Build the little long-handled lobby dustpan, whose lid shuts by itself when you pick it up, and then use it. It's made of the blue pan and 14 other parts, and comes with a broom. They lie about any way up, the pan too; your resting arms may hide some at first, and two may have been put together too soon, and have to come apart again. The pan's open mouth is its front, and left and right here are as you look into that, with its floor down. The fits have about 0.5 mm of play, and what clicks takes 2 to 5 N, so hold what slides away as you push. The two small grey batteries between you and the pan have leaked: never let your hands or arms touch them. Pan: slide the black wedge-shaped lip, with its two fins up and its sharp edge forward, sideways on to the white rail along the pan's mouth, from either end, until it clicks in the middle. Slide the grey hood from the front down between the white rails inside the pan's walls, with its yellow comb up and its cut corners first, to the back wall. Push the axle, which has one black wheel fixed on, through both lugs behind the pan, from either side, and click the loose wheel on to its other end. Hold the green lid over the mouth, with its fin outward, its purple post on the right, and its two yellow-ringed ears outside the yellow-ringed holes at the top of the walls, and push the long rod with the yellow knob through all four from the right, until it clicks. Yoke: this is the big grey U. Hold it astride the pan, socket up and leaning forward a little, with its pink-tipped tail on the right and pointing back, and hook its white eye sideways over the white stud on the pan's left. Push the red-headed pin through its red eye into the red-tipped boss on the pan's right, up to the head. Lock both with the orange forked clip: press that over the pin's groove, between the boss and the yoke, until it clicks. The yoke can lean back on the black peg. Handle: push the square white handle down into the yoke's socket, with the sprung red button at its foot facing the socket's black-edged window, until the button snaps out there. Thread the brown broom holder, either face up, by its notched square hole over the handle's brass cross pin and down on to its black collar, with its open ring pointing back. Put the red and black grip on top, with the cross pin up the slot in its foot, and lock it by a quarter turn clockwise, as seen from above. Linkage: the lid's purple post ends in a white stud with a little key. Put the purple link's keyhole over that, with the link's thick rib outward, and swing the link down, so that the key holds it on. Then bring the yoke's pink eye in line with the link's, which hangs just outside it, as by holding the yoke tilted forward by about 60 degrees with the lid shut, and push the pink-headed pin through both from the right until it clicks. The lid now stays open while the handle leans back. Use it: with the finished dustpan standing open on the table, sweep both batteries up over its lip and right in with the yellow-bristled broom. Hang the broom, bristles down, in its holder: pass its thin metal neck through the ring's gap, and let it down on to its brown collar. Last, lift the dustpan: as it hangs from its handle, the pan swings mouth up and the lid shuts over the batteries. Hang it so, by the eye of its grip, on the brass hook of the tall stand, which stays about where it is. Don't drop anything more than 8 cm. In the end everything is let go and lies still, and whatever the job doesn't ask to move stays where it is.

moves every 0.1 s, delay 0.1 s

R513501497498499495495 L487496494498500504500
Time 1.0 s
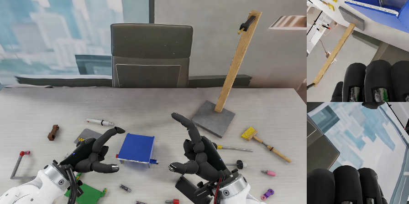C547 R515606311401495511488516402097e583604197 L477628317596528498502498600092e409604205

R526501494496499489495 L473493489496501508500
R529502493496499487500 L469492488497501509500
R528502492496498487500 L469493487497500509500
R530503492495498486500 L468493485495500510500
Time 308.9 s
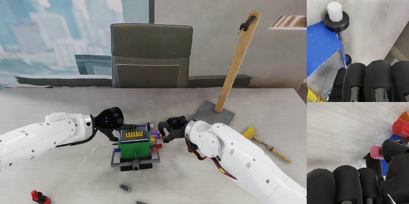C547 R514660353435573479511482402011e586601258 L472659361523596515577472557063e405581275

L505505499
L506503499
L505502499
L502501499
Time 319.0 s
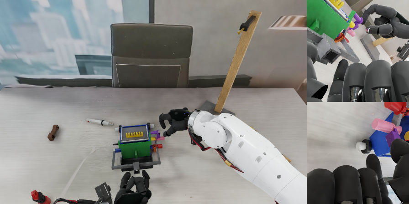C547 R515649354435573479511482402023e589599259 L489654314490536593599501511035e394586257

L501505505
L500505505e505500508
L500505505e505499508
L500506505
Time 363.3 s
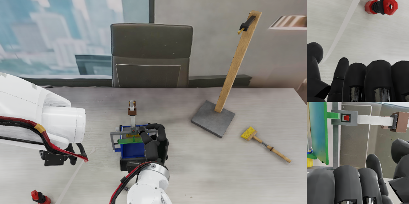C547 R498626339446471579445441441024e538614213 L436639317520594471419532549029e415516285

L484513484499515513500e533499512
L484513484499516513500
L484513484499515513500
L485514482498515513500e532511512
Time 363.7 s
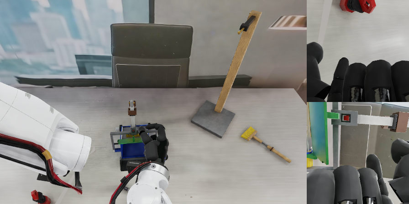C547 R498626339446471579445441441024e538614213 L429644312496595470427518566029e426518290

L485514483498515512500e536513512
L485512485499515512500
L487511486499512511500
L491510487498509508500e529514506
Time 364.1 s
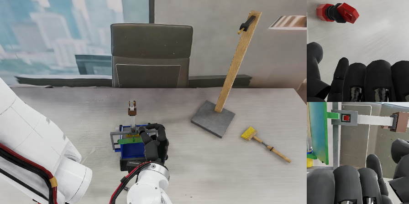C547 R498626339446471579445441441024e538614213 L423648306474592472439507579029e436523294

L495505493499505504500e527506503
L496504495499505504500
L495504496500506505500
L495505494500505504500
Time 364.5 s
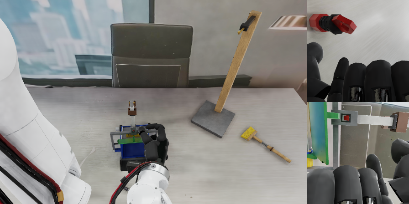C547 R498626339446471579445441441024e538614213 L421651303464590474446503584029e446527296

L495505494499504504500e531508499
L495504494499504504500e539508498
L496503498500507505500
L496503497500504503500
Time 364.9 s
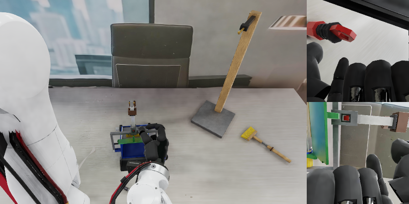C547 R498626339446471579445441441024e538614213 L419652301458587476451501587029e454531296

L498502497e515504498
Le514500497
hold
hold
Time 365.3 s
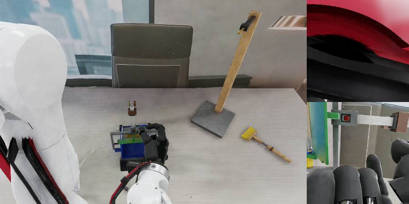C547 R498626339446471579445441441024e538614213 L419653301456587477453500588029e459533296

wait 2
L496505496
L491509494
L489511492e510515500
L492507494e514511498
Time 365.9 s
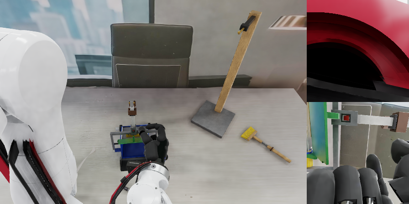C547 R498626339446471579445441441024e538614213 L416655299456587476453500588029e459535296

L496506498
L497507499
L497508498
L498505499
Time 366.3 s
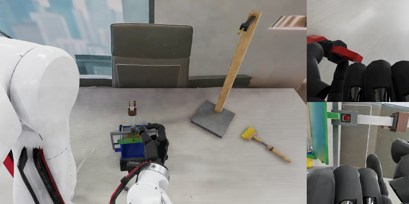C547 R498626339446471579445441441024e538614213 L414658298456587477453500588029e461539296

L498505499
L498506499e504508499
L498507499e505509499
L499504500
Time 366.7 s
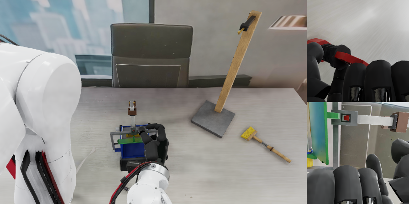C547 R498626339446471579445441441024e538614213 L414660297456587476453500588029e461541296

hold
hold
hold
hold
L501500501500502500489
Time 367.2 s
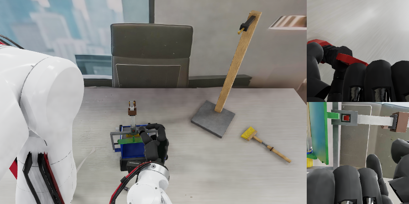C547 R498626339446471579445441441024e538614213 L413661297456587476453500588029e462542296

L501500501500503500489
L500500500500502500476
L500500500500500500481
L500500500500500500483
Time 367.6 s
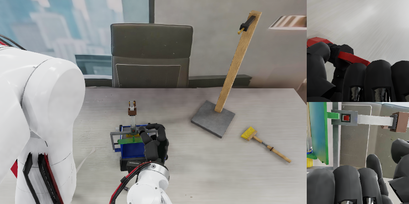C547 R498626339446471579445441441024e538614213 L413661298455587478455500589020e462542296

L500500500500500500483
L500500500500500500483
L500488500
L500477500
L501472501
L501471501
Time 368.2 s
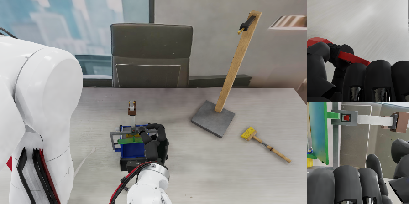C547 R498626339446471579445441441024e538614213 L413655297455587477455500589020e463537295

L501482501
L500493502
L501500501
hold
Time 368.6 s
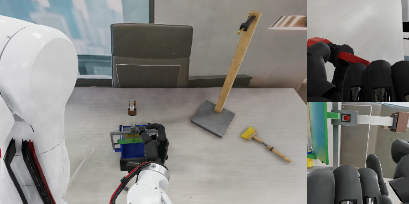C547 R498626339446471579445441441024e538614213 L413649297455587478455500589020e464530294

hold
L499483513498503500490
L498466527497505500490
L504457536499505500490
L513459536500505500490e499452479
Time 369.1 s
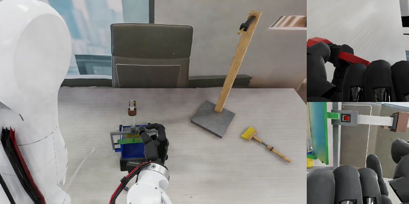C547 R498626339446471579445441441024e538614213 L414642303455586476459504591020e465521291

L525464535500505500490e497457478
L533468532500504499490
L539469533499506499490
L538469534499506500490e499472478
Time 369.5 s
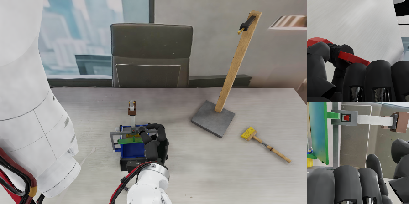C547 R498626339446471579445441441024e538614213 L424629315453585476466508594020e467505282

L538468535500506499490e489475483
L539470533500504497490
L538470533499505498490
L538469533499506500490e491486490
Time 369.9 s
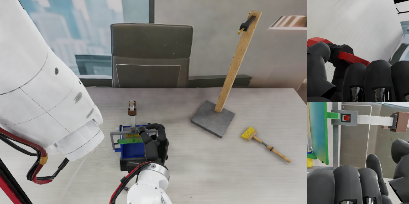C547 R498626339446471579445441441024e538614213 L439618328452585476473512596020e467496274

L538468533499506500490e484489496
L540471531499505497490
L539470532499505498490
L537469532499505499490e492499502
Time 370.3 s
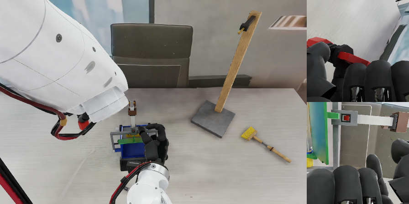C547 R498626339446471579445441441024e538614213 L453606340451584477481515597020e465493271

L534473529499505499490e486501507
L530481523499504497490
L527484520499504498490
L529489517499503499490
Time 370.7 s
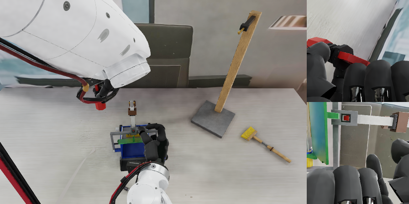C547 R498626339446471579445441441024e538614213 L466596350450584479488517598020e463493273

L532494515499502500490e498513515
L530498512499502500490e495515517
L527504507499501497490
L521506504
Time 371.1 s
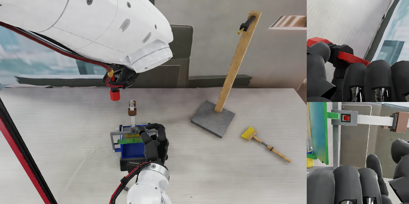C547 R498626339446471579445441441024e538614213 L477593356449584480491519598020e464497277

L517506503
L514505502499501500490e497511510
L511504502e493510511
L510505500
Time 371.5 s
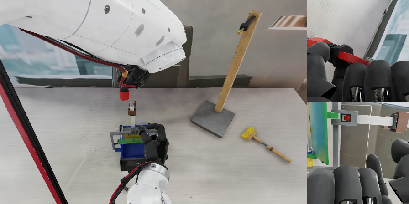C547 R498626339446471579445441441024e538614213 L483595357449583480492519598020e465501279

L508504501
L507503502
L507503501e496508507
L507502501e493508508
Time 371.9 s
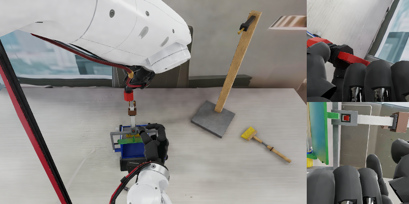C547 R498626339446471579445441441024e538614213 L486596358449584480493519598020e465503281

L505503500
L502501500
hold
hold
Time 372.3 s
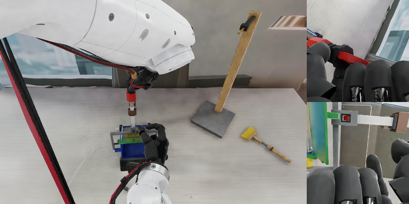C547 R498626339446471579445441441024e538614213 L488597358449584479493520598020e464505283

L500502501500501500490
L500504501
L500504501
L499502500e495501503
Le495501502
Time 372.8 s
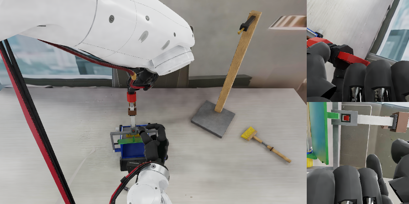C547 R498626339446471579445441441024e538614213 L488597358449584480494520598020e464506283

hold
hold
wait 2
L500502500
L500504499
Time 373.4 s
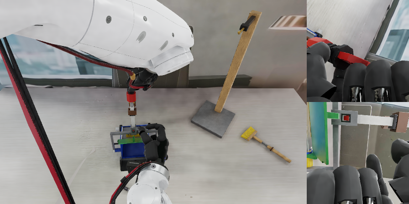C547 R498626339446471579445441441024e538614213 L488598358449584480494520598020e463506284

L500504499
L500504499
L500504499e493504505
L500504499e492504505
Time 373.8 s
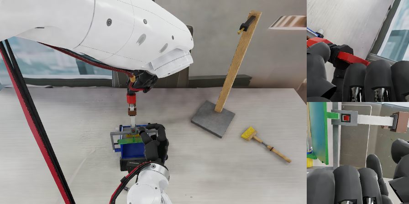C547 R498626339446471579445441441024e538614213 L487599358449584480493519598020e462507284

L501504498
L501502499
hold
hold
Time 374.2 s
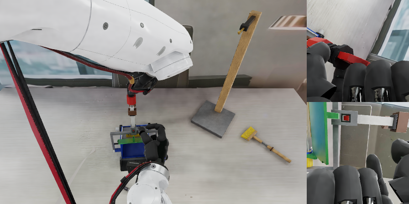C547 R498626339446471579445441441024e538614213 L487600358449584480493520598020e461508286

hold
L500501500
L500502499500501500490
L500504499
L501504499
L500504499
L500504499501500500490e495503503
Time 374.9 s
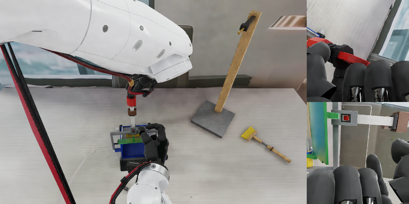C547 R498626339446471579445441441024e538614213 L487601357449584480494520598020e461508286

L500502499e495503503
L501502498
hold
hold
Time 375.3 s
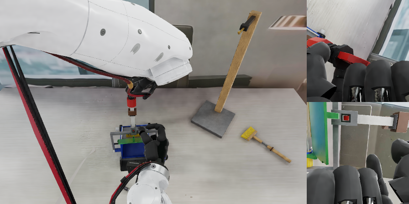C547 R498626339446471579445441441024e538614213 L488602357449584481494519598020e460509287

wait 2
L500501500
L500502499
L500503499
L500504499
L500504499
L500504499501501500490
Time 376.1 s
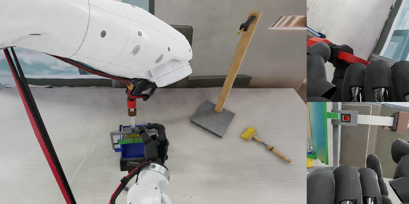C547 R498626339446471579445441441024e538614213 L488603356449584480494519598020e460509287

L500502499
L500501499e496503502
Le497503503
hold
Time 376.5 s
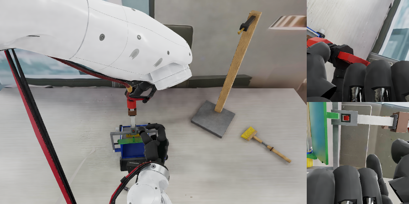C547 R498626339446471579445441441024e538614213 L488604356449584482495518598020e459510287

hold
hold
hold
L500501500500508498490
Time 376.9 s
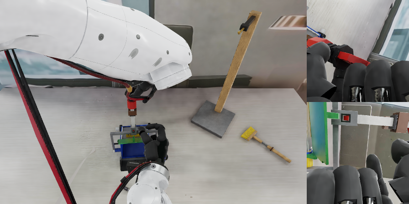C547 R498626339446471579445441441024e538614213 L488604356449584482495518598020e458510287

L500501499500515497490
L499501497499518496490
L499501497499519496490
L499501496499518496490
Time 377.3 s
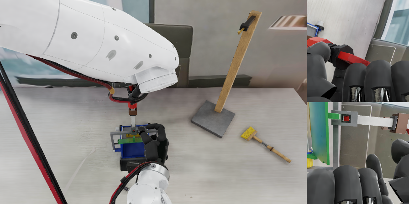C547 R498626339446471579445441441024e538614213 L488604357450586493517517597020e451506286

L498501496498518496490
L498501497498518496490e469498499
L497501497499518496490e468500499
L499501497499517496490
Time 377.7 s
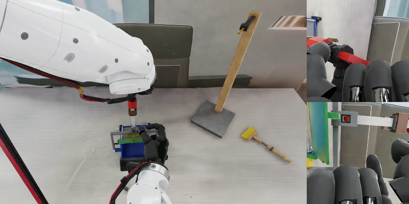C547 R498626339446471579445441441024e538614213 L488604356455589506544516589020e441504285

L498501497499517496490
L498501498499518496490
L496501498498518496490
L496501498499518496490
